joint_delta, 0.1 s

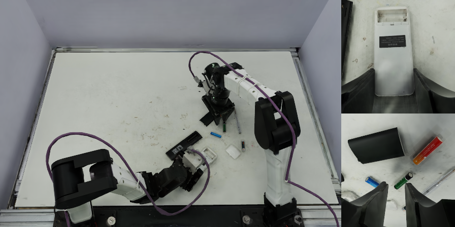R joints 21 125 99 -63 0 -6, 364 -168 37, 3 2 -100, 46 -89 0, 23. L joints -73 100 30 40 -21 -12, 170 -53 19, 58 -67 -47, -75 -66 0, 54. Camera -153 26 947, 51 0 -86, -1 -100 0

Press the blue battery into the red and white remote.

R532447441531493367501 L500508490460508502467
